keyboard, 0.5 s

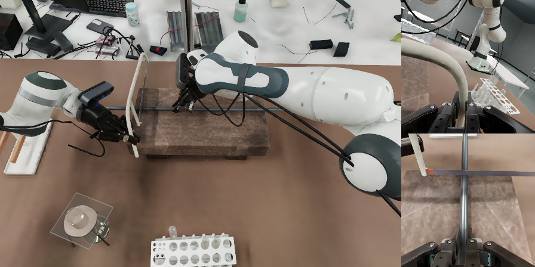R -65 783 628, -57 82 0, -1 0 100, 14. L -178 731 463, 86 16 -48, -38 -43 -82, 12. Camera 932, 2 83 55, 100 -2 0

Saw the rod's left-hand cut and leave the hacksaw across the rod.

R> x14 L> d2 r7 s136 x12
